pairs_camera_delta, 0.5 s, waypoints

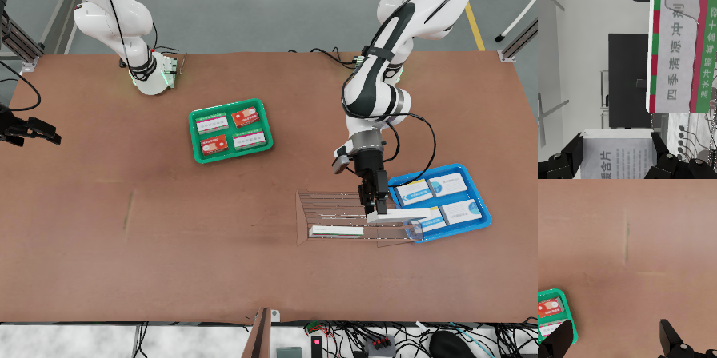R -573 -93 678, 2 25 97, -100 4 1, 89. L 273 92 686, 2 95 -31, -1 31 95, 69. Camera 1052, -1 -34 -94

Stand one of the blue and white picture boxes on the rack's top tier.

L: position x=-4 y=+0 z=-7 rotation rx=-1.1 ry=+1.7 rz=+1.5 grip=-41
